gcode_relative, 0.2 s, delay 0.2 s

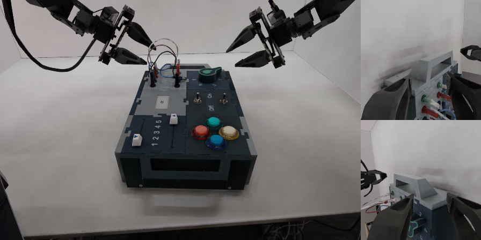R 447 -135 116, 24 78 -58, -3 -59 -80, 42. L 454 109 121, 17 -80 -58, -2 -59 80, 43. Camera -111 5 332, 79 2 -61, 1 -100 -1

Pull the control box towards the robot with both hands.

T1 G91 G1 X-0.3 Y1.1 Z-2.2 A-0.3 B0.0 C0.3 S68.8
T2 G91 G1 X-0.4 Y-1.4 Z-2.3 A0.0 B0.1 C-0.2 S68.8
